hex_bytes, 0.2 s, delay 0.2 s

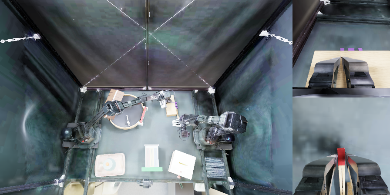R 269 1217 310, 0 100 1, -100 0 -5, 11. L 207 1184 509, 83 55 9, 10 1 -99, 0. Camera 1245, 0 91 42, 100 0 0

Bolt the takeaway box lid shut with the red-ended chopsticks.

7C080C808800800800FFF8097F9800800800800FFF
